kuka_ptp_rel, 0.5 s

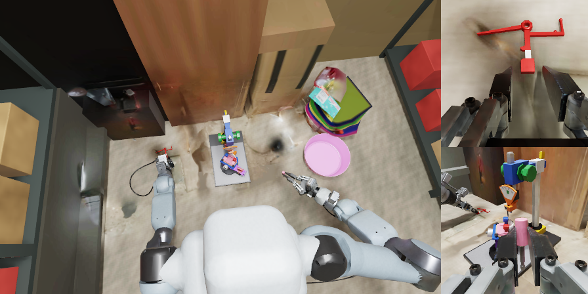R joints -99 23 12 90 49 46 -29, 317 -272 287, 66 73 -18, 74 -67 0, 11. L joints -121 79 152 -60 -16 17 -3, 544 325 20, 70 10 -71, 14 -99 1, 29. Camera 51 38 1493, 34 -2 -94, -11 -99 -1

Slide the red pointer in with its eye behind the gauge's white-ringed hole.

R: GRIP(0.0)
L: PTP_REL {A1 -1.69, A2 0.09, A3 0.21, A4 2.98, A5 0.13, A6 -1.25, A7 0.39}
L: GRIP(30.0)
